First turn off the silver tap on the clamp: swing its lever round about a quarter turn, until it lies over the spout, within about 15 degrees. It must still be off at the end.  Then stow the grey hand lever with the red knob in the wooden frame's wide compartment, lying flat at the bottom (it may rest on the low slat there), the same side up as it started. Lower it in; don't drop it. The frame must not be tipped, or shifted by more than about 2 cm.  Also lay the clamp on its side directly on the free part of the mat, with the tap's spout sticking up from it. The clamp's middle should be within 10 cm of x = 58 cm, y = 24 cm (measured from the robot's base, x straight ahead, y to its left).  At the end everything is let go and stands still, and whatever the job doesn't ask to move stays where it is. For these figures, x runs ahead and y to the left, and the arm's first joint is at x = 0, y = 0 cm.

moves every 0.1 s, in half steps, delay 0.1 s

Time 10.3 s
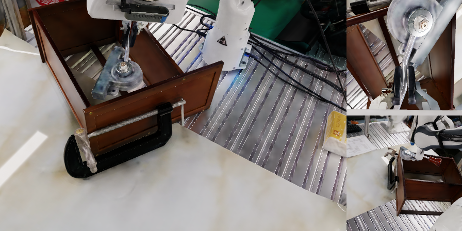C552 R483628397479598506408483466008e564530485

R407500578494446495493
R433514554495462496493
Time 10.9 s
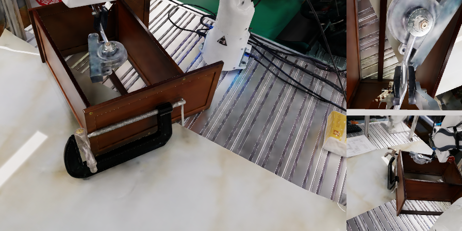C552 R467633412484599497424485437008e560532490

R495496496
R495498496
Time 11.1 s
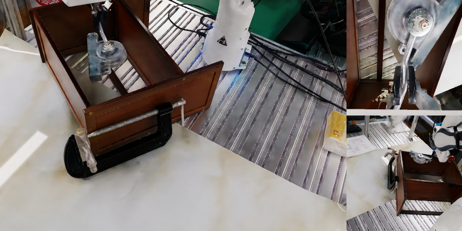C552 R467632412483599496424485437008e560532491

R495496496
R495496496
R495496496
R495496496
R495496496
R495498496
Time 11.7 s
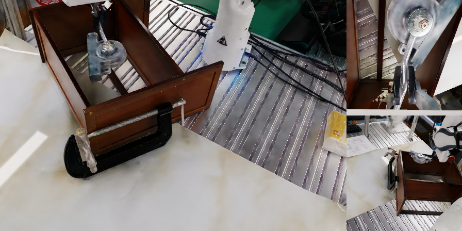C552 R466632412483599496424484437008e560532491

hold
hold
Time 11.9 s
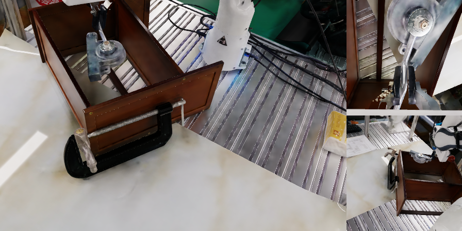C552 R466632412483598496424484437008e560532490

hold
R500528497
R498556499
R500590500
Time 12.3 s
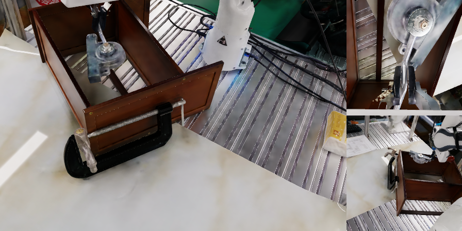C552 R466635412483598496424484437008e559531489

R498600499
R498602496
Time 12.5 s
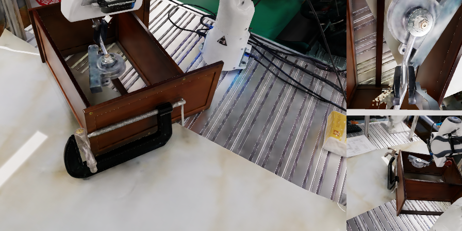C552 R466647412483598496424484437008e555530481

R498602496
R498602496
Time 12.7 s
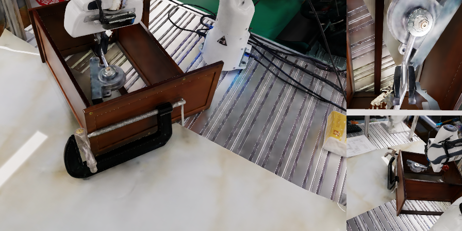C552 R466655412483598496424484437008e552529475

R500602497
R500598497
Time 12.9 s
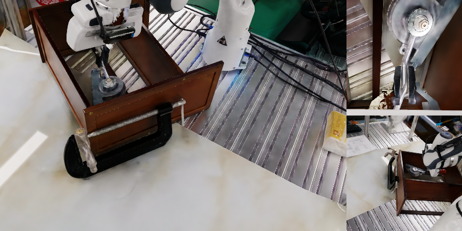C552 R466668412483598496424484437008e547530460

R500592497
R500570497
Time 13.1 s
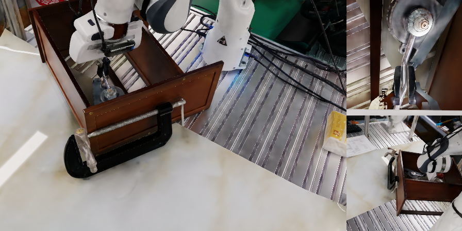C552 R466675412483598496424484437008e545532450

R497556500e467526442
R496538502
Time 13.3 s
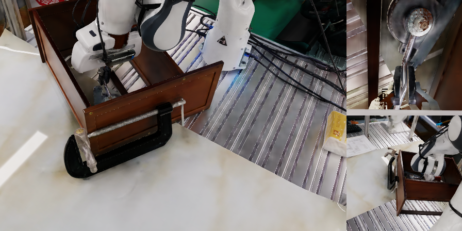C552 R466682411483598496424484437008e542535441

R497524500
R500512500
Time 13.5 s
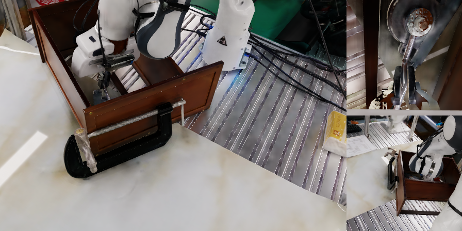C552 R466686411483598496424484437008e539537438

R500506503
R502502504503500500525
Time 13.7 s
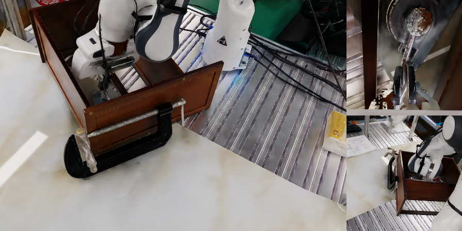C552 R466687411483598495424484437008e538538437

R502502504503500500525
R503502502501500498518
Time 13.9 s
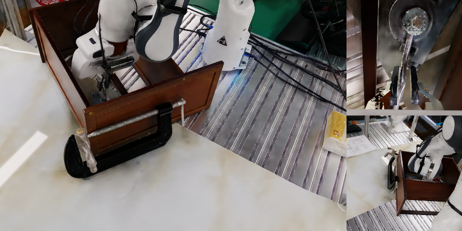C552 R466687411482598496424484437022e538538437

R505504506
R505504506
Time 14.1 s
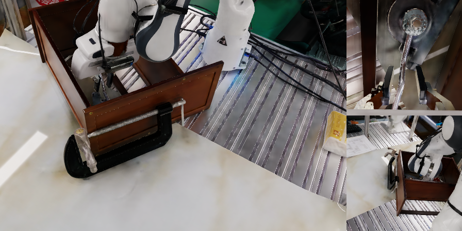C552 R465686411483598496424484437032e538538437

R505504504
R505504504
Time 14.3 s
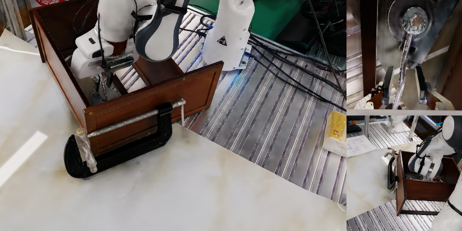C552 R465686411483598496424484437032e538538437

R505504506
R505504506
R506504505
R506504505
R506504505
R506504505
R506504505
R503502502
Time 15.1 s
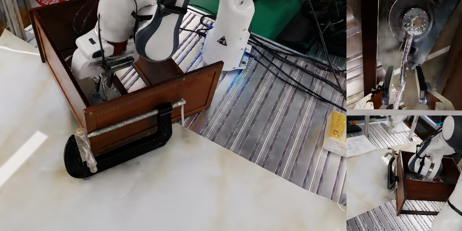C552 R466687411483598496424484437032e538538437

hold
hold
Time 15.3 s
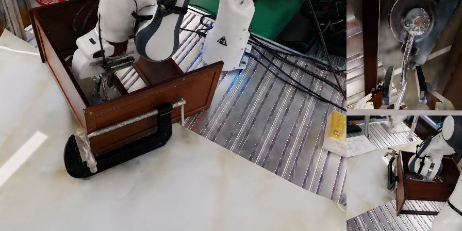C552 R466687411483598496424484436032e539537437

R500468503
R500436503
R507392500
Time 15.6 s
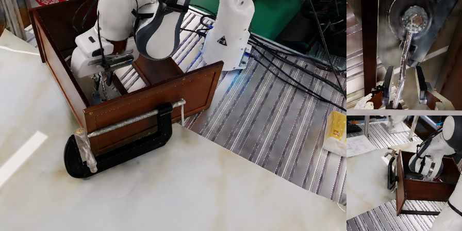C552 R465683411482598496424484436032e541536440

R506376505
R503360510e536478719
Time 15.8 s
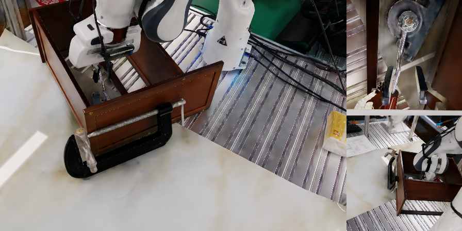C552 R466672410483598495425484436032e546531454

R501338511e547496721
R502330501504516511500e560508680
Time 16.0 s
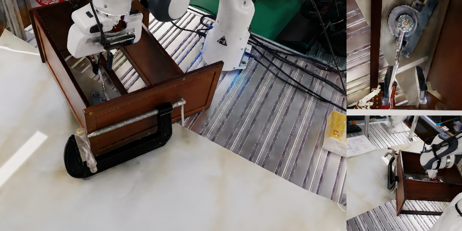C552 R467658409484599494425484436032e550530474

R508350483505528516500
R529424439506540522500
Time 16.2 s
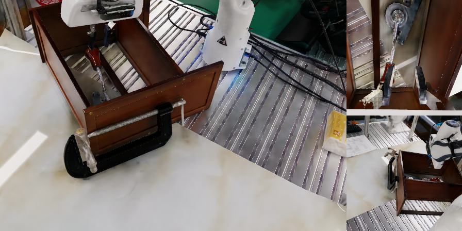C552 R466643410479598496421481442032e555531486

R521470446504534518500
R516476449503540522500
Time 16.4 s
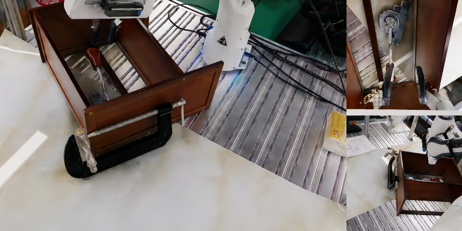C552 R470636401470595502414474455032e558531485

R509480469499534517500
R517484445504540524500
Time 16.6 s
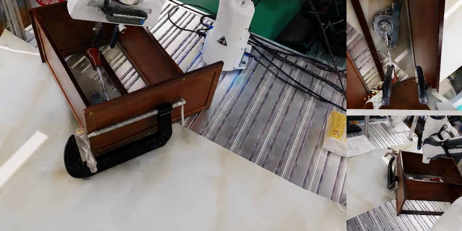C552 R471634398466594504411470465032e559530482

R513504460502534517500
R518502441503542525500
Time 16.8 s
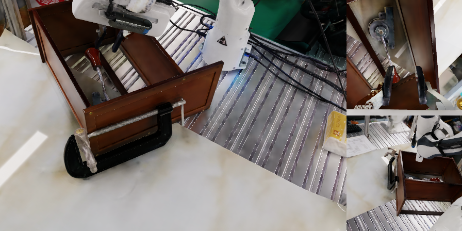C552 R473633393461591510410464477032e560529478

R513498460501534518500
R520496437504546528500
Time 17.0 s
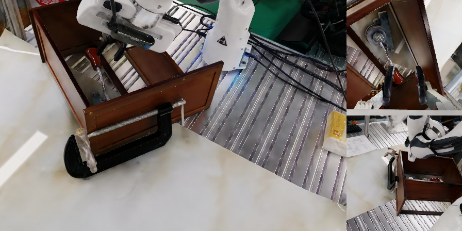C552 R475633387454587518411455492032e559528469

R527502420500566533500
R538504395505576542500
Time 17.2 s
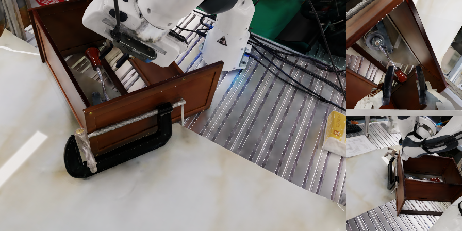C552 R477633381450582528417445513032e557529458

R543506389507574540500
R528516408510570543493
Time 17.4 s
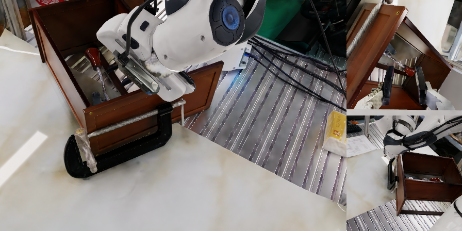C552 R483635369448573544433433532032e555533441

R522528419514566544493
R521566440530550546495
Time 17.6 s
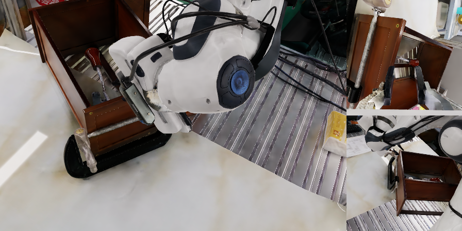C552 R485636363449566555449425541027e553539428

R515588458540536543500
R499600484547522541500
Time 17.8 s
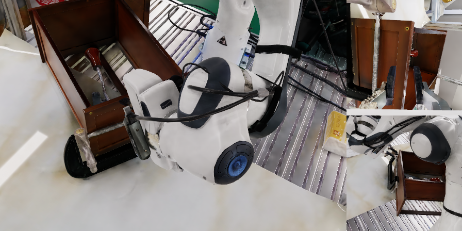C552 R488647357450544574473410535024e553556406

R495600491547516534500
R494578495539512528500e496658424
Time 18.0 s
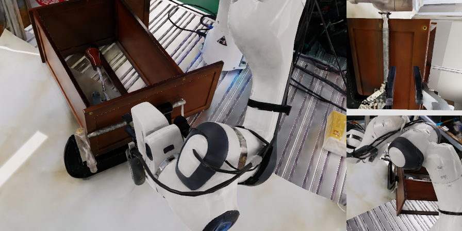C552 R488655357449529581483404524024e553569396

R496560492530510520500e492636451
R496520492513504510500
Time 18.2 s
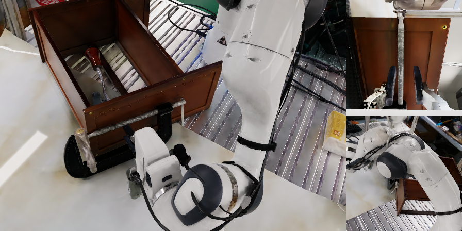C552 R488665357451510587495400508024e553587388

R498502493
R498490499
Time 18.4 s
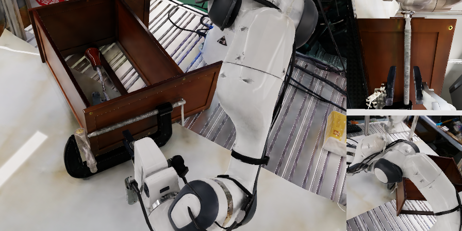C552 R487666356451508587496400507024e552591387

R499496502
R498506503
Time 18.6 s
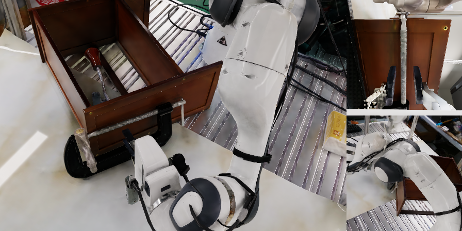C552 R487665356451509587496400508024e553590387

R499504502
hold
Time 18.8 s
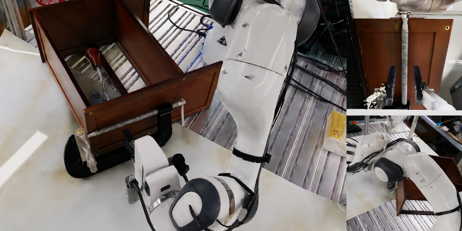C552 R487665356451508587496400507024e553591387

hold
R491502511
R484502523
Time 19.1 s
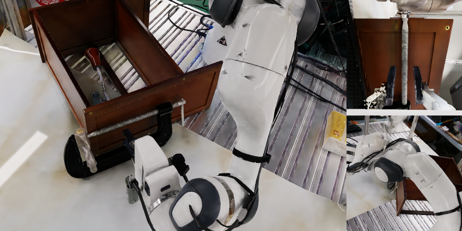C552 R487665357451508587496400507024e552590387

R479504534
R479502534
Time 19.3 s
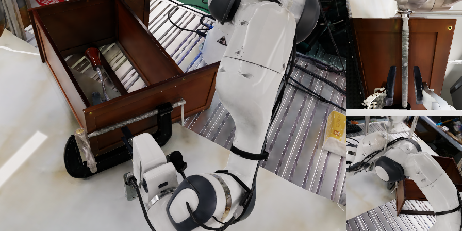C552 R486666359452508587496400507024e552588388

R482502529
R482502527
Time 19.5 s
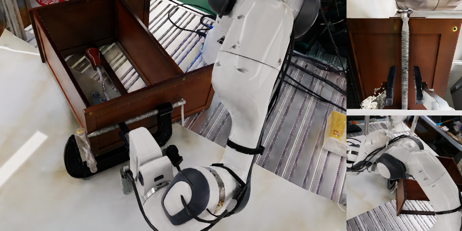C552 R484666363452509587496400507024e551585389

R488502516500500500476
R495502506500500500476
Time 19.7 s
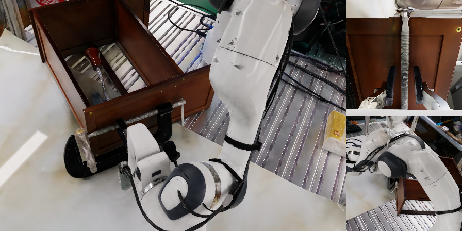C552 R483666365452508587496400507018e550584389

R500502497500500500489
R500502497500500500489
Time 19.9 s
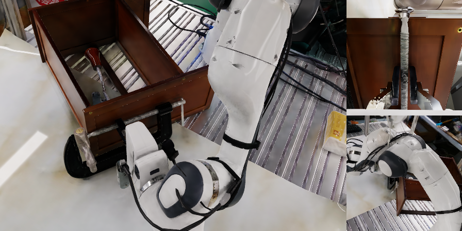C552 R482666365452508587496400507012e550584389

R500502497500500500489
hold
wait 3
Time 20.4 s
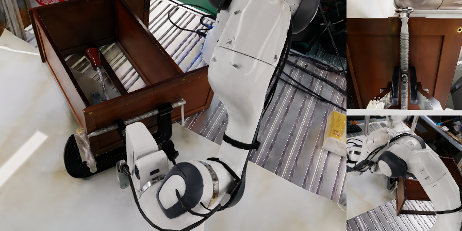C552 R482666365452508587496400507012e550584389

hold
R508486486497498498490
R517470475495498496490
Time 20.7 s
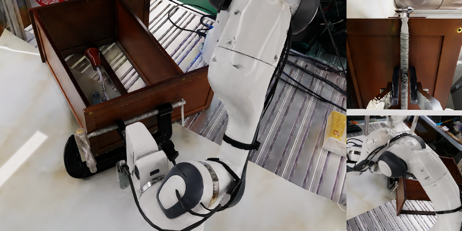C552 R482666365452509587496400508012e550584389

R544462453492490494490
R561452444494484495490
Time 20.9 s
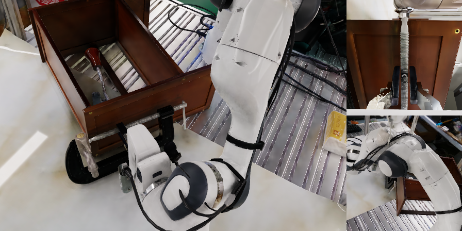C552 R486666360450515585491401512012e552582390

R573448435492478497490
R574448433492478497490
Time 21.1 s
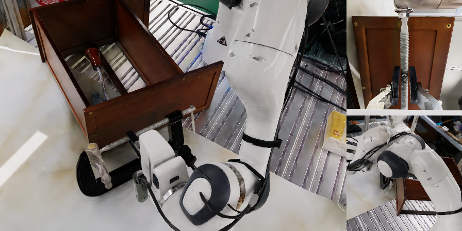C552 R494663352443520580487402516012e556579390

R570458435495478496490
R568464434495478496490
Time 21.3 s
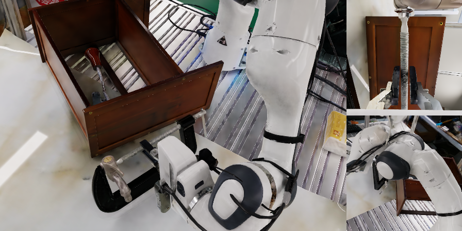C552 R502662344437525574483403518012e560578391

R572472432496478499490
R572474429497478500490
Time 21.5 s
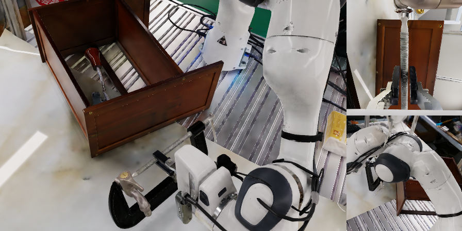C552 R508662339433528569480404519012e563578391

R571478431500476500490
R572482429500476500490
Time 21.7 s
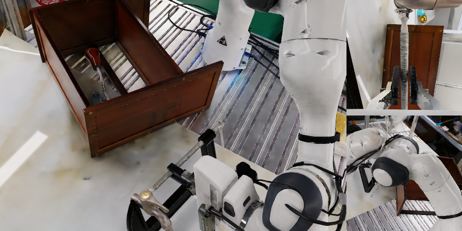C552 R518663329426531560475405518012e568580390

R572480429497476500490
R572478429499476502490
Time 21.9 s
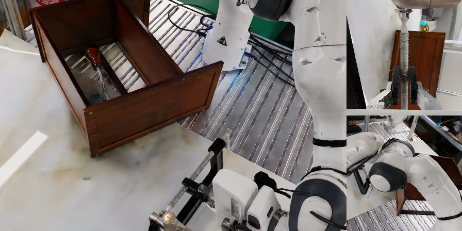C552 R527664321422533553472406517012e573583389

R571480428497476500490
R571482428497478500490
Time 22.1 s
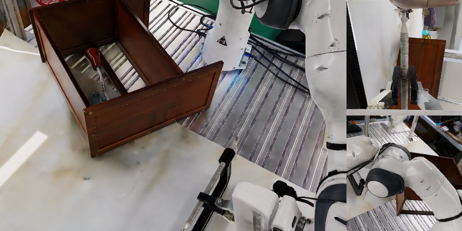C552 R533665316419535546469406516012e576585389

R527494458489486481490
R486508489484492465490
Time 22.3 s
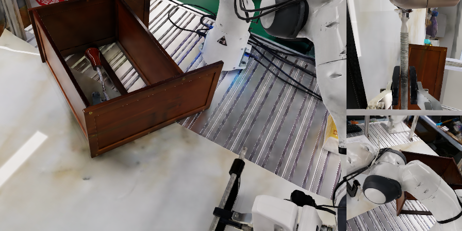C552 R542666307416540537463408516012e577585389

R444518520480500454490
R440522529479500456490
